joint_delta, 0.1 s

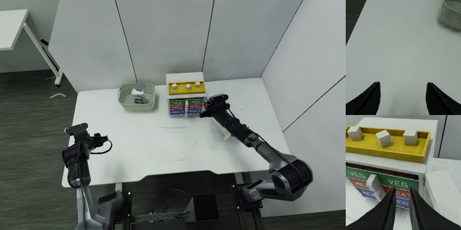R joints 23 82 -47 64 -3 -58, 394 -146 233, 82 32 -47, 31 -95 -10, 14. L joints 16 55 -51 -2 56 4, 238 371 253, 56 15 -81, 25 -97 0, 50. Camera -99 32 1038, 48 -1 -88, -7 -100 -2

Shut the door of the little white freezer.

R308434506382747445491 L500500500500500500501
